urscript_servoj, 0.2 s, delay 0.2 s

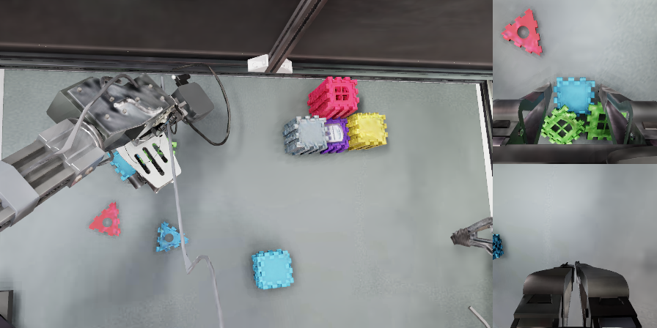R joints -44 -28 58 21 40 32, 133 -256 105, 8 43 -90, 2 -90 -43, 0. L joints 46 22 17 4 61 7, 273 228 24, -12 18 -98, 82 57 1, 54. Camera 144 192 713, 16 -20 -96, -5 -98 20
servoj([-0.7641, -0.4901, 1.0151, 0.3676, 0.6932, 0.5619]) # right
rq_move(255) # right
servoj([0.8080, 0.3798, 0.2953, 0.0767, 1.0727, 0.1152]) # left
rq_move(4) # left

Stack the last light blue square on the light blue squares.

servoj([0.8099, 0.4027, 0.2989, 0.0734, 1.0705, 0.1200]) # left
rq_move(0) # left
